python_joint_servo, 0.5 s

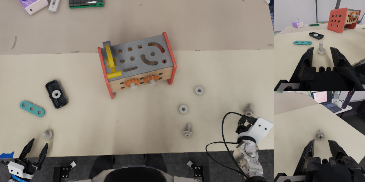R joints 44 -76 -10 -8 89 -10 -21, 204 -423 47, 72 -44 -53, -52 -85 0, 38. L joints 27 28 35 25 -43 -29 -75, 133 325 49, 93 -35 -11, -35 -94 -1, 46. Camera 103 -6 847, 26 -1 -97, -2 -100 1
right.servo_j([0.774, -1.332, -0.166, -0.146, 1.559, -0.174, -0.360])
right.gripper.move(0.038)
left.servo_j([0.463, 0.480, 0.617, 0.440, -0.751, -0.503, -1.315])
left.gripper.move(0.046)

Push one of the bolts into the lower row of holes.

right.servo_j([0.611, -1.318, -0.054, -0.055, 1.546, -0.146, -0.355])
right.gripper.move(0.046)
left.servo_j([0.428, 0.474, 0.587, 0.429, -0.712, -0.498, -1.261])
left.gripper.move(0.040)
